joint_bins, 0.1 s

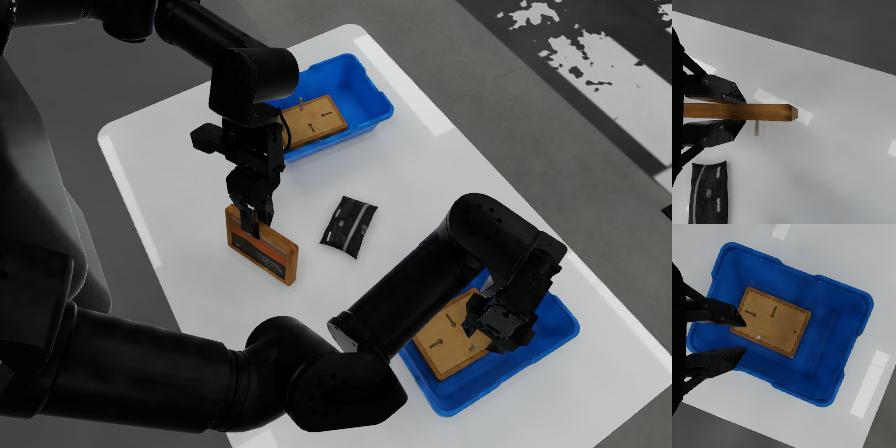R joints -49 -25 33 -58 43 82 83, 528 -371 134, 8 3 -100, 36 -93 0, 31. L joints -64 24 -83 -93 -85 -81 -20, 291 17 116, -17 -18 -97, 88 41 -23, 21. Camera 203 -455 934, 24 43 -87, 87 -50 -1

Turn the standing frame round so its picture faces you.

128 128 128 128 128 128 128 80 114 121 107 128 106 139 165 0
